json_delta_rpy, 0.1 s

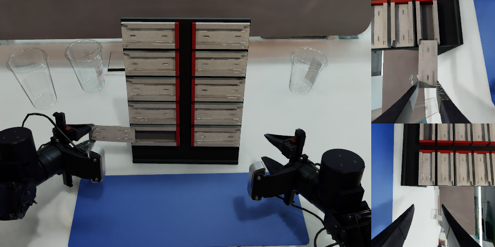R 446 -160 104, 83 47 -29, 33 0 94, 51. L 502 217 87, 80 -50 -33, -33 8 -94, 38. Camera 8 10 708, 64 0 -77, -1 -100 -1

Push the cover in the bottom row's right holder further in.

{"right": {"grip": 0.59}, "left": {"position": {"x": -0.6, "y": -0.8, "z": -2.8}, "rotation": {"roll": -1.0, "pitch": 0.0, "yaw": 0.4}, "grip": 0.31}}
